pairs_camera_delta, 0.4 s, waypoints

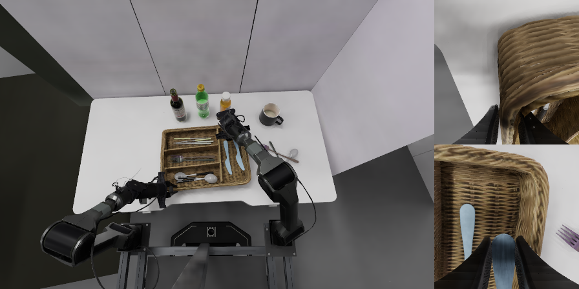R 76 -40 972, 15 17 97, 96 -25 -10, 20. L -187 194 934, 52 14 85, -9 -97 22, 17. Camera 1012, 1 -35 -94

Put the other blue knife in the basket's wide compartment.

R: position x=-2 y=+10 z=+48 rotation rx=-2.4 ry=+3.7 rz=+3.2 grip=-20 | L: position x=+0 y=+0 z=+0 rotation rx=-0.1 ry=+0.0 rz=-0.1 grip=-9
